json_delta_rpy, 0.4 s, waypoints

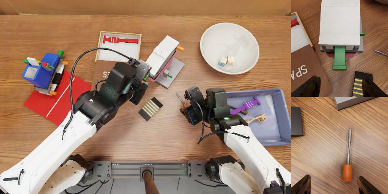R 247 -159 65, 42 36 -83, 56 -83 -8, 52. L 302 36 216, 59 -41 -70, -57 -82 0, 43. Camera 55 23 816, 30 -1 -95, 0 -100 1

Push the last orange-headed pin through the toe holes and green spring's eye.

{"right": {"position": {"x": -5.2, "y": -19.4, "z": -12.4}, "rotation": {"roll": -4.3, "pitch": 1.3, "yaw": -3.8}}, "left": {"position": {"x": -0.3, "y": 0.6, "z": 0.1}, "rotation": {"roll": 0.1, "pitch": 0.1, "yaw": 0.1}, "grip": 0.43}}
